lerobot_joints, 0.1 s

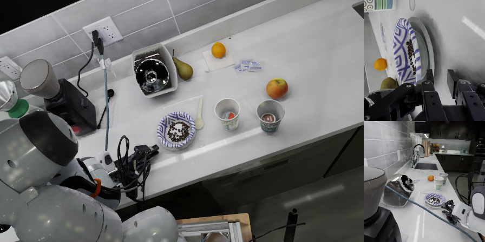R joints 24 8 14 -162 -88 116 81, 353 28 25, 57 -67 -47, -30 36 -88, 24. Camera -46 -298 925, 48 20 -85, -5 -97 -26
{"j1.pos": 24.2, "j2.pos": 8.3, "j3.pos": 13.7, "j4.pos": -162.5, "j5.pos": -87.8, "j6.pos": 115.7, "j7.pos": 80.5, "grip.pos": 28}

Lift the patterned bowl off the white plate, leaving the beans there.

{"j1.pos": 23.2, "j2.pos": 2.0, "j3.pos": 13.0, "j4.pos": -164.7, "j5.pos": -86.8, "j6.pos": 118.2, "j7.pos": 75.5, "grip.pos": 27}
